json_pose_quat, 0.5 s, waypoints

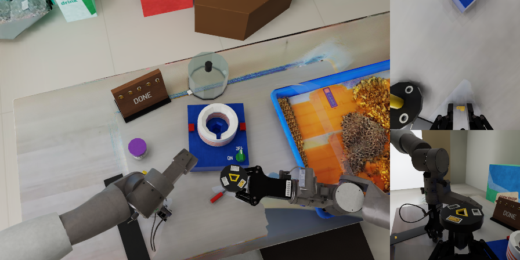R 313 -111 163, 44 90 1, 90 -44 0, 20. L 331 76 16, 1 0 -100, -83 -55 -1, 21. Camera 160 26 985, 34 -11 -93, -31 -95 0
{"right": {"position": [0.313, -0.111, 0.163], "rotation": [0.375, -0.597, -0.373, -0.603], "gripper": 0.020}, "left": {"position": [0.331, 0.076, 0.016], "rotation": [0.003, -0.881, 0.473, -0.002], "gripper": 0.021}}

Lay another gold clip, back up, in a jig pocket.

{"right": {"gripper": 0.000}, "left": {"position": [0.330, 0.075, 0.009], "rotation": [0.000, -0.884, 0.468, -0.001], "gripper": 0.014}}
